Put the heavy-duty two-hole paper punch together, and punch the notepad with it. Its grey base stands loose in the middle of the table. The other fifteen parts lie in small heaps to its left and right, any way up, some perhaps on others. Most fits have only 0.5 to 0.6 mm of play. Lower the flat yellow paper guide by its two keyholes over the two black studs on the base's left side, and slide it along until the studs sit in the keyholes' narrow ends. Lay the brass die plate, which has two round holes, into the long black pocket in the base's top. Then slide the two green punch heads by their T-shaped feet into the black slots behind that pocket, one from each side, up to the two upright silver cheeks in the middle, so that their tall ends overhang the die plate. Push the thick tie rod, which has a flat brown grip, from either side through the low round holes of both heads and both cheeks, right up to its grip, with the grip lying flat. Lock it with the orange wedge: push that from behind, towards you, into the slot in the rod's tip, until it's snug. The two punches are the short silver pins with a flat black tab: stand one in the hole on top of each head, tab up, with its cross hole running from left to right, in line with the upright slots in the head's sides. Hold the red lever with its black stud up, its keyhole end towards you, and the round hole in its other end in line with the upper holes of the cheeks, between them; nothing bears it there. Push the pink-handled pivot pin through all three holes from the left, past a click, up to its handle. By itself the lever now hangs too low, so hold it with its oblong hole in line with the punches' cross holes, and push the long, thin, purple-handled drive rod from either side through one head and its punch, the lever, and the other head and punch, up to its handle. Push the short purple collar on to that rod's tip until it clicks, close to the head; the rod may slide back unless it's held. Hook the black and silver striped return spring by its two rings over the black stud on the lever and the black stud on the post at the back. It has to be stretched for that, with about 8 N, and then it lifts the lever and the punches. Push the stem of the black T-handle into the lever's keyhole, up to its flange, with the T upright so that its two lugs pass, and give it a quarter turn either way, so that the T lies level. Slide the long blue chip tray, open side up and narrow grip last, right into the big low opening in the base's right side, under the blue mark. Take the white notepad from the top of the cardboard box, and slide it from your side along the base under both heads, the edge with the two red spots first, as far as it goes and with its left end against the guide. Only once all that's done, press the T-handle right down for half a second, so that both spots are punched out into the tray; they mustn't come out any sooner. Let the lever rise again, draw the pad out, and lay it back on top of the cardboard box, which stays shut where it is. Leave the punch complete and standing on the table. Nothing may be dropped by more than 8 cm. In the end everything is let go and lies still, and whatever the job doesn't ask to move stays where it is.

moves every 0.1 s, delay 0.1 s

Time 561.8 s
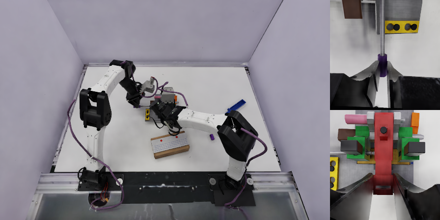C559 R503695365499561579600499502030 L465698374546586479501475403014

L507498502501500496490
L506498502501500496490
L506498502501500496490
L509498502501500496490
L511498502501500496490
L514497502501500496490
L516497502501500496490
L519497502501500496490
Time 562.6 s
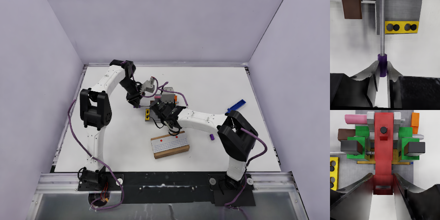C559 R503695365500561579600499502030 L465698374546586478502475403014

L521497502501500496490
L521497502502500496490
L512498501
L501498500
L495499500
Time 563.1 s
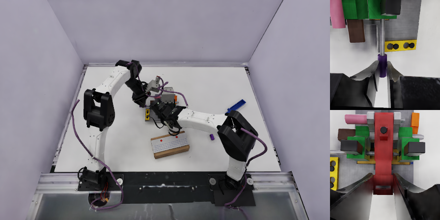C559 R503695365500561579600499502030 L474697374550584480499477403015

L492499500
L492499500
L491499500
L491499500
L492499500
L493499499
L494499499
L494499499
L494499499
L494499499
L495499499
L495499499
L495499499
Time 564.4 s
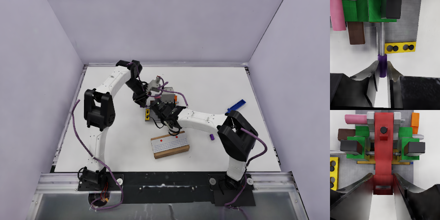C559 R503695365500561579600499502030 L474697374550584479500476403015

L496499499
L497499499
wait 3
L501500500
L503500500
L504500500
L505500499
L506500499
L507500499
L508500499499500501490
L508500499
L508501500
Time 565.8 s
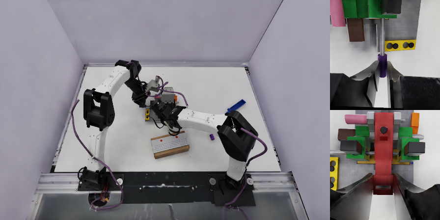C559 R503695365499561579600499502030 L473697374550584479500476403015

L510502499
L511503499
L512503499
L514503500
L516503500
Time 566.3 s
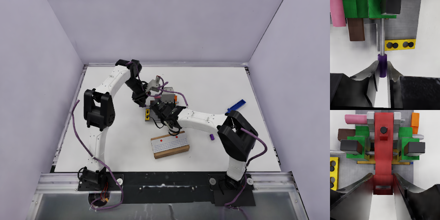C559 R503695365500561579600499502030 L473696374549585480501476403015

L516504500
L515504500
L515504500499499497490
L514504500499499497490
L514504500499499497490
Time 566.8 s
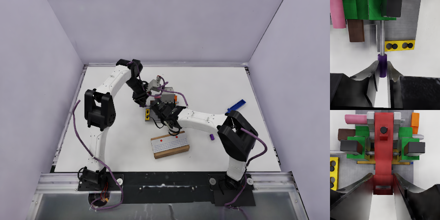C559 R503695365500561579600499502030 L474696374548585479501476403015

L514505500499500497490
L513504501499500497490
L510504501
L507504500
L507503500
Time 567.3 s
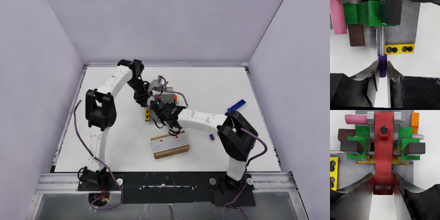C559 R503695365499561579600499502030 L475696374548585479501476403015

L506503500
L505503501
L505503501
L505502501
hold
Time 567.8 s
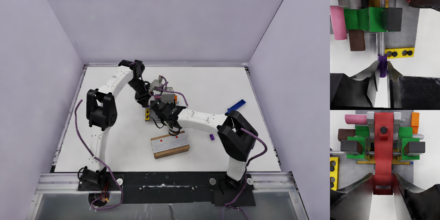C559 R503695365499561579600499502030 L478697374551584479501474403014

L496500501
L495500501
L495500501
L498500501
L502499500501501502490
L505499500501501503490
L505498500501501503490
L507498501501501504490
L507498500501501504490
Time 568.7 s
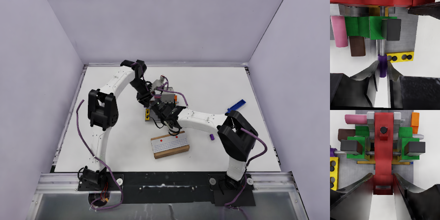C559 R503695365500561579600499502030 L480697374551584478501475403015

L506498500500500505490
L503498500501500505490
L502497500501500505490
L502497500501500505490
L502497500501500506490
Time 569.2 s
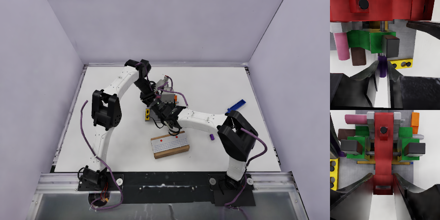C559 R503695365500561579600499502030 L484697374549584478500474403015

L501497500501500505490
L503497500501500505490
L506497500502500505490
L506497500502500504490
L509497501502500503490
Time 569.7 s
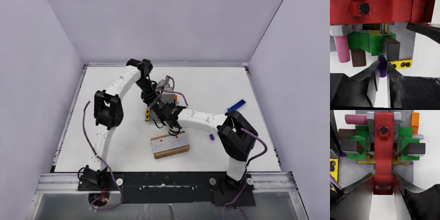C559 R503695365500561579600499502030 L484697374547585477501473404014

L512497501
L512497501
L511497501
L510496501503500501490
L509496501503500500490
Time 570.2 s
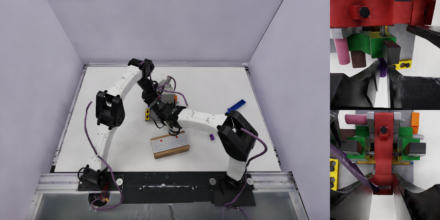C559 R503695365500561579600499502030 L485697374545586476501473404014

L509497501
L509497501
L509497501
L509497501
L508496501
L504496501
L502496502
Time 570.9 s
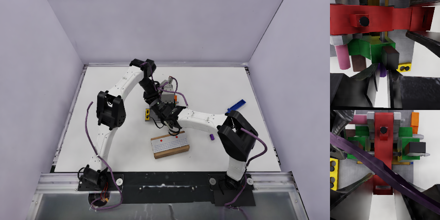C559 R503695365500561579600499502030 L487697374545586477501474404014

L502496501
R500497502501500500514 L502496501
R499493503502501500514 L502496502
R499493503502501500513 L501496502
R497494502 L501496502
R495491496500499500500 L502496502
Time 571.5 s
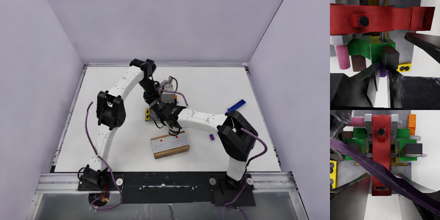C559 R504695365501560580600498500042 L487697374545586477502473404014

R493488489499498500500 L502497501
R495482488498498501500 L501497502
R498475487498498502500 L501497502
R499478492499499503500 L502497502
R498484495499499503500 L501497502
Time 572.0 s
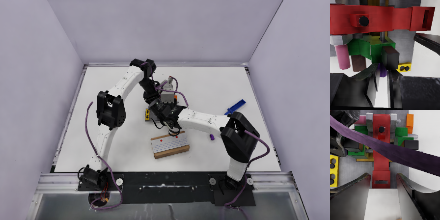C559 R504691363502560580600496501042 L487697374545586477502474404014

R496493496 L501497501
R496500497 L501497502
R495500497 L501497502
R494499498 L501496502
R494499498 L502497502
